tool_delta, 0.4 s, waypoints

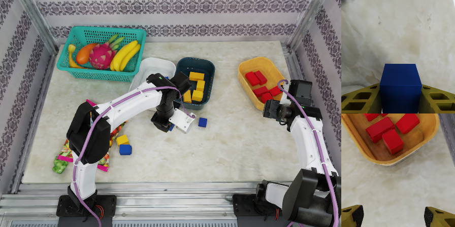R 377 812 467, 13 83 54, 97 0 -24, 59. L -21 850 442, 6 100 4, -47 6 -88, 31. Camera 953, -1 87 49, 100 1 0

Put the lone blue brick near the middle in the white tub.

R500500500500500500501 L422403470517525449469
